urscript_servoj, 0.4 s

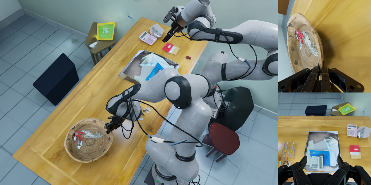R joints -2 -63 -9 -162 -6 128 -7, 354 -366 409, 49 -2 -87, 0 -100 2, 89. L joints 82 -31 -108 -155 36 161 -36, 416 276 82, 29 58 -76, -35 -68 -65, 7. Camera 3 560 1229, 29 -47 -83, -86 -51 -1
servoj([-0.0427, -1.1019, -0.1547, -2.8317, -0.1088, 2.2384, -0.1160]) # right
rq_move(0) # right
servoj([1.4391, -0.5415, -1.8776, -2.7088, 0.6225, 2.8117, -0.6238]) # left
rq_move(234) # left

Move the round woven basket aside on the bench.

servoj([1.5506, -0.5340, -2.0746, -2.4575, 0.5065, 2.6221, -0.5334]) # left
rq_move(254) # left
